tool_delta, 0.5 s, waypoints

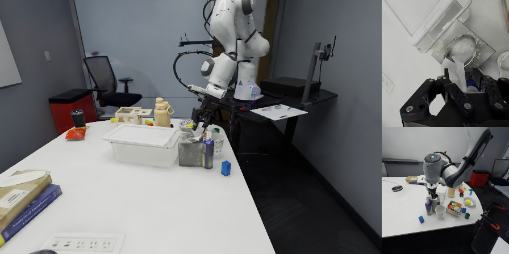R 36 369 830, -38 92 -11, 75 37 55, 50. Camera 554, 0 40 92, 100 0 0

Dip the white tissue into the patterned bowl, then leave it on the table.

R498497503503499499492
